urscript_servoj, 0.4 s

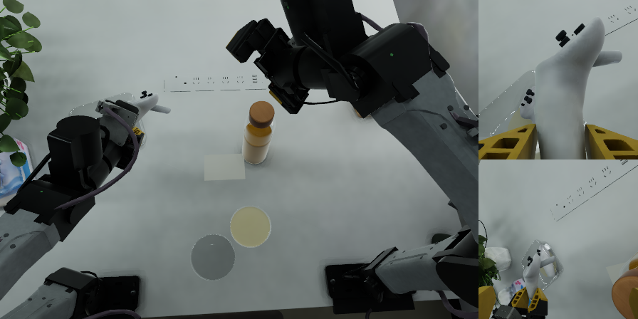R joints 34 96 103 -56 -3 69, 360 -53 299, 52 43 -74, -36 -67 -65, 93. L joints -19 65 35 -7 -8 15, 333 220 152, 81 -13 -58, -35 -89 -29, 33. Camera 47 5 719, 34 -4 -94, -5 -100 3
servoj([0.5934, 1.6678, 1.8054, -0.9720, -0.0555, 1.2020]) # right
rq_move(2) # right
servoj([-0.3353, 1.1277, 0.6166, -0.1157, -0.1405, 0.2551]) # left
rq_move(167) # left

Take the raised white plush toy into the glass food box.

servoj([0.3316, 1.3957, 1.4625, -0.8616, 0.0358, 0.7132]) # right
rq_move(0) # right
servoj([-0.2785, 1.1942, 0.7966, -0.3936, -0.2541, -0.1186]) # left
rq_move(255) # left
